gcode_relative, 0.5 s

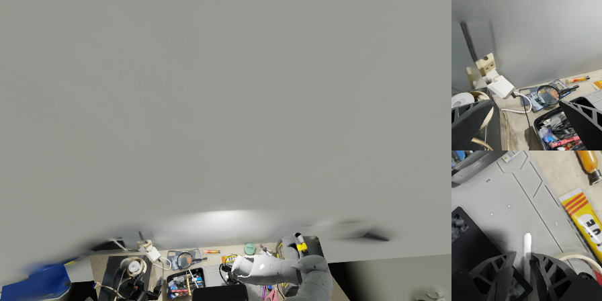R 281 -55 45, 12 23 -96, 88 -47 0, 22. L 263 313 238, 80 -20 -57, -27 -96 -4, 79. Camera -41 -8 1387, 68 -4 -73, -7 -100 0

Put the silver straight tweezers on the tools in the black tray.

T1 G91 G1 X0.6 Y-1.0 Z-1.6 A-0.1 B0.1 C0.1 S22.7
